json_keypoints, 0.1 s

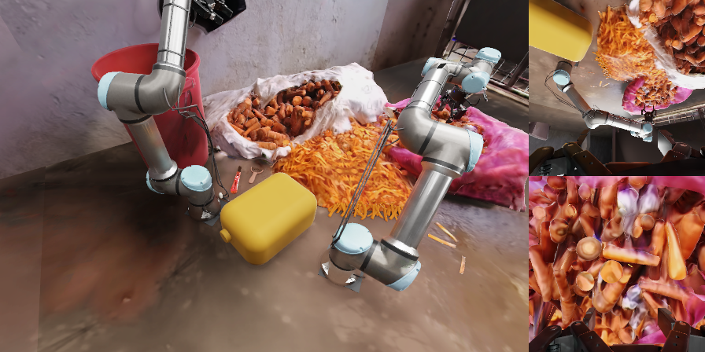R 794 -547 291, 16 8 -98, -84 -51 -17, 80. L 327 318 713, 15 -84 -53, 98 17 0, 87. Camera -554 -269 980, 63 32 -71, 45 -89 0
{"right": {"points": [775.1, -556.6, 409.1, 836.1, -522.1, 299.6, 751.6, -572.8, 282.2]}, "left": {"points": [309.4, 418.9, 775.9, 380.1, 327.7, 712.9, 274.7, 309.1, 712.5]}}

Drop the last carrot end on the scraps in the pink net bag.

{"right": {"points": [773.8, -555.7, 411.1, 835.3, -521.1, 301.8, 750.7, -572.0, 284.2]}, "left": {"points": [309.6, 419.2, 775.5, 380.3, 328.0, 712.7, 274.7, 309.4, 712.3]}}
